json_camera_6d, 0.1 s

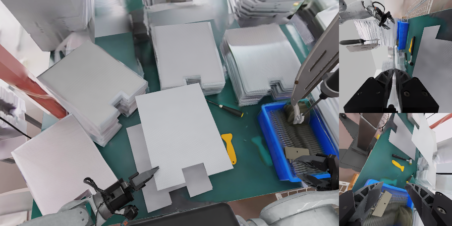R 401 168 614, -55 -6 83, -38 -87 -32, 57. L -44 174 617, 83 -49 28, -5 43 90, 2. Camera 790, 0 -41 -91
{"right": {"position": [0.401, 0.168, 0.614], "rotation": [-0.741, 0.492, -0.457, -0.381, -0.868, -0.318], "gripper": 0.057}, "left": {"position": [-0.044, 0.174, 0.617], "rotation": [0.560, 0.758, -0.334, -0.052, 0.435, 0.899], "gripper": 0.002}}

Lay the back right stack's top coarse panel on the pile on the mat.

{"right": {"position": [0.401, 0.168, 0.614], "rotation": [-0.741, 0.492, -0.457, -0.381, -0.868, -0.318], "gripper": 0.058}, "left": {"position": [-0.053, 0.186, 0.612], "rotation": [0.559, 0.756, -0.340, -0.048, 0.439, 0.897], "gripper": 0.000}}
